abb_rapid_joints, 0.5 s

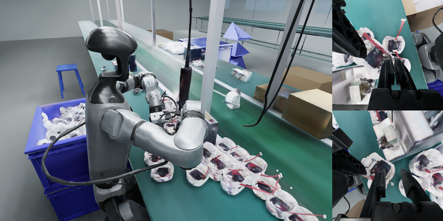R joints -75 -74 51 -29 97 64 7, 224 -69 128, 11 52 -85, 89 -43 -15, 32. L joints -89 47 -63 -42 -84 67 -3, 152 -36 120, -6 -56 -83, -97 23 -9, 5. Camera -50 -572 583, 34 80 -50, 92 -39 0
T_ROB_R: MoveAbsJ [-74.5,-74.1,51.4,-28.8,96.7,64.1,6.9], vmax, fine, tool0;
T_ROB_R: g_MoveTo 31.6;
T_ROB_L: MoveAbsJ [-88.9,47.5,-62.5,-42.4,-83.9,66.7,-3.3], vmax, fine, tool0;
T_ROB_L: g_MoveTo 4.9;

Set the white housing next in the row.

T_ROB_R: MoveAbsJ [-71.1,-71.1,49.2,-28.7,95.4,65.0,4.6], vmax, fine, tool0;
T_ROB_R: g_MoveTo 32.3;
T_ROB_L: g_MoveTo 0.0;
